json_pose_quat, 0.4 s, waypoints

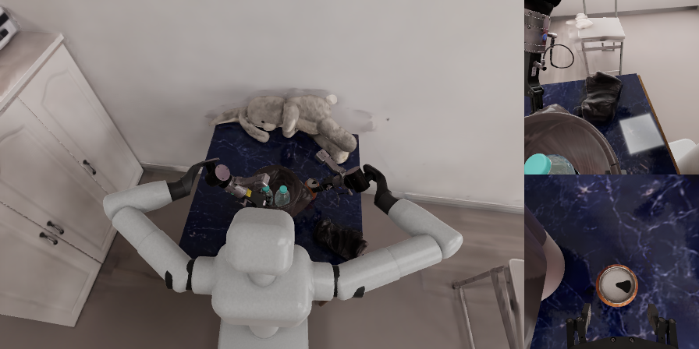R 466 -229 155, 41 37 -83, 67 -74 0, 70. L 301 -15 236, -16 -75 -64, -98 21 0, 11. Camera -195 -17 1263, 54 3 -84, 5 -100 -1
{"right": {"position": [0.466, -0.229, 0.155], "rotation": [0.106, -0.893, -0.345, -0.269], "gripper": 0.070}, "left": {"position": [0.301, -0.015, 0.236], "rotation": [0.328, 0.569, -0.706, 0.266], "gripper": 0.011}}

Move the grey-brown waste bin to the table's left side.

{"right": {"gripper": 0.071}, "left": {"position": [0.301, -0.015, 0.272], "rotation": [0.328, 0.568, -0.706, 0.266], "gripper": 0.000}}
